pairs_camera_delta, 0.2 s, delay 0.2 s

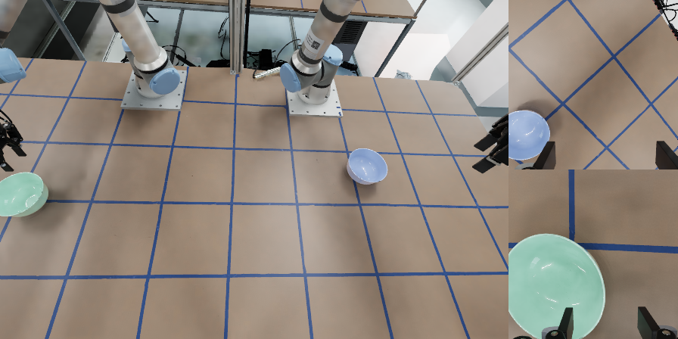R -744 -25 740, -6 68 73, -6 -74 67, 60. L 475 -22 507, -23 62 75, -60 51 -61, 87. Camera 820, 8 -48 -87

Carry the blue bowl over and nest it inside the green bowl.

R: position x=+33 y=+41 z=-23 rotation rx=+0.4 ry=-2.7 rz=-4.7 grip=+1 | L: position x=+0 y=+0 z=+0 rotation rx=+0.0 ry=-0.1 rz=+0.0 grip=-1
